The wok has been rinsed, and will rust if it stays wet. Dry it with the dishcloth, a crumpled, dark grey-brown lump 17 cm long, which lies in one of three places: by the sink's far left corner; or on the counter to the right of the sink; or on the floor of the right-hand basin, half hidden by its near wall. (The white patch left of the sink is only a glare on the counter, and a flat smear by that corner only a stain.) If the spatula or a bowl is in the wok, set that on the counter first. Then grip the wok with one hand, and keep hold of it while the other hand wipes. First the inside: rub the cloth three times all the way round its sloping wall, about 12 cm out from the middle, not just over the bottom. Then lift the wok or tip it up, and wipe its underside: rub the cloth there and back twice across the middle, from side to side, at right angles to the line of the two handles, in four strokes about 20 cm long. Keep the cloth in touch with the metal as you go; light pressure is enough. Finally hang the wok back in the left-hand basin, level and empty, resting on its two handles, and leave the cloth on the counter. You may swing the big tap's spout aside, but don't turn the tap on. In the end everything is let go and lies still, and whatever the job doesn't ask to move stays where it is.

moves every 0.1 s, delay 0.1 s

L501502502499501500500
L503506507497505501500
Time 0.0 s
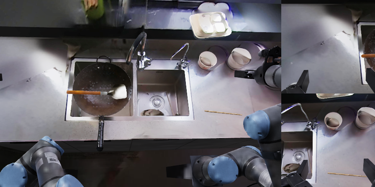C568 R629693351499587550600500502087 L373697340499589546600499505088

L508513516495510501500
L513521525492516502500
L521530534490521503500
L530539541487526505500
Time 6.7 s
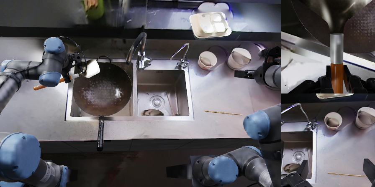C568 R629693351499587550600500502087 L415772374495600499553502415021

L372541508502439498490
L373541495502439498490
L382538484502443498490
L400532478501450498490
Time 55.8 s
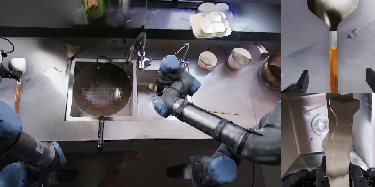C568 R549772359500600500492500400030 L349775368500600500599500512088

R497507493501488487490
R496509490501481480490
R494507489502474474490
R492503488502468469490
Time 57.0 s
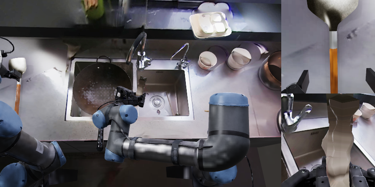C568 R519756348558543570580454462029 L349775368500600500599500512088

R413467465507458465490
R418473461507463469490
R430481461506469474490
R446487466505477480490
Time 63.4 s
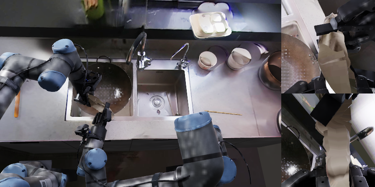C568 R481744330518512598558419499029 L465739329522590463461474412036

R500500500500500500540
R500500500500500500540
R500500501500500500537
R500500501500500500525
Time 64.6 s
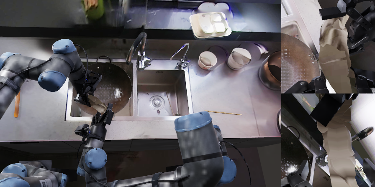C568 R481744329518512598558418499087 L465739329522590463461474412035

R486491430
R491495452
R498499484
hold
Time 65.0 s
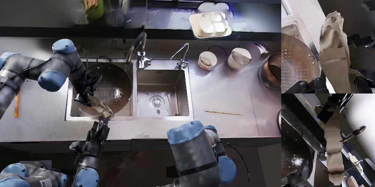C568 R478741312518512598558419499087 L465739329522590463461474412035

hold
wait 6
R499501499500500501500
R498504497501500503500
R497509493502499507500
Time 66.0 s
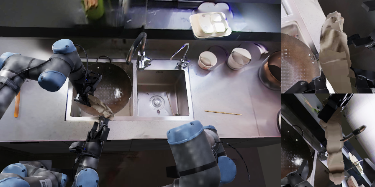C568 R478742311518512598559419499087 L465739329522590463461474412035

R495514489504499511500
R494518485504498514500
R493521482505498517500
R493524480505498519500
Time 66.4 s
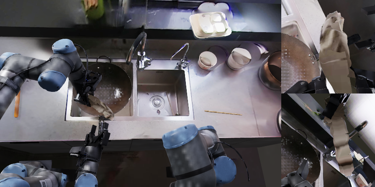C568 R476748306515510598571430497087 L465739329522590463461474412035

R493526478506497521500
R494528477506497522500
R495528476506496523500
R496529477505496524500
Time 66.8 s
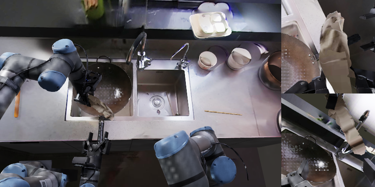C568 R473758298509506599588452495087 L465739329522590463461474412035

R497528477504496523500
R497527478504496523500
R498525480504496521500
R499523482503496520500
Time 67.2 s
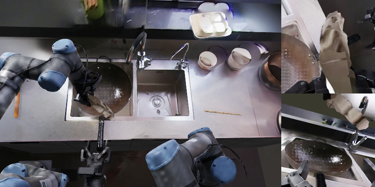C568 R472767290503502600598479498087 L465739329522590463461474412035

R500520485502496517500
R500517487501496514500
R500512491501497510500
R500507494501498506500
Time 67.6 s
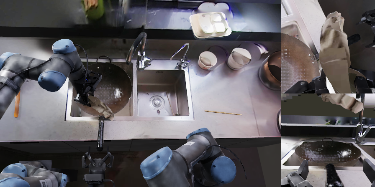C568 R472774285498500600600498502087 L465739329522590463461474412035

R500503497501499503500
hold
hold
hold
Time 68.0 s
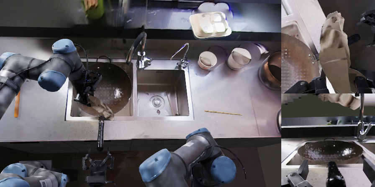C568 R472774284497500600600500503087 L465739329522590463461474412035

hold
R499512508
R500534523
R501543530
R502529520
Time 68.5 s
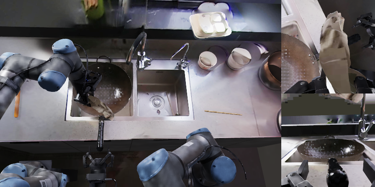C568 R472783290497500600600500503087 L465739329522590463461474412035

R501509507
hold
hold
hold
R501500500500500500460
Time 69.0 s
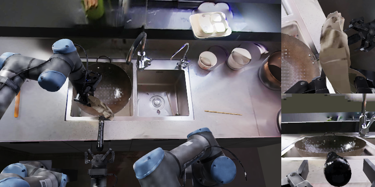C568 R472786292497499600600500503087 L465739329522590463461474412035

R500500500500500500460
R500500500500500500460
R500499500500500500460
R500499500500500500460
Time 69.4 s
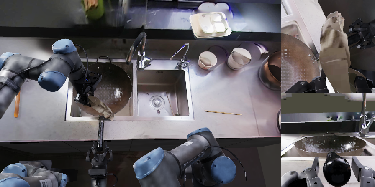C568 R473786292497499600600500503046 L465739329522590463461474412035

R500499500500500500460
R500500500500500500463
R500500500500500500463
R500500500500500500463
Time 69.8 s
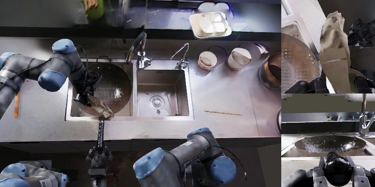C568 R473786292497499600600500503037 L465739329522590463461474412035

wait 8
L501503502500499500490
L503512509500495499490
L505526519499490499490
L506540528499484499490
L507551534499480499490
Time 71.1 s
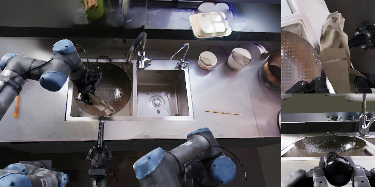C568 R473786292497499600600500503037 L467746334527590466470474408034

L508559536499476498490
L507564536498474497490
L505566533497472497490
L503565529496472496490
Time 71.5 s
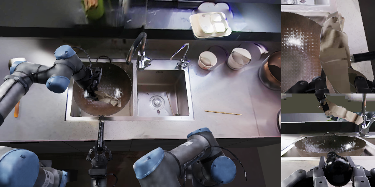C568 R473786292497499600600500503037 L469768347539589475499473404034

L501562524496472496490
L500557519495474495490
L499551513495476495490
L499542508495479495490
